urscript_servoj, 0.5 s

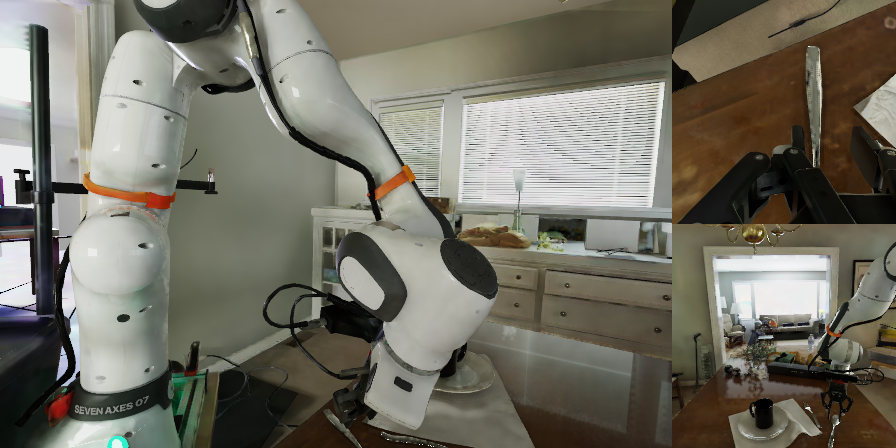R joints 16 9 -41 -146 39 122 20, 342 -65 63, -14 56 -82, 97 23 0, 41. Camera 173 -535 410, 26 96 -8, 97 -26 2
servoj([0.2713, 0.1488, -0.7151, -2.5504, 0.6728, 2.1297, 0.3409])
rq_move(138)

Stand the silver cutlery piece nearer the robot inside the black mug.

servoj([0.2517, 0.2995, -0.6697, -2.5237, 0.8158, 2.1629, 0.2123])
rq_move(139)
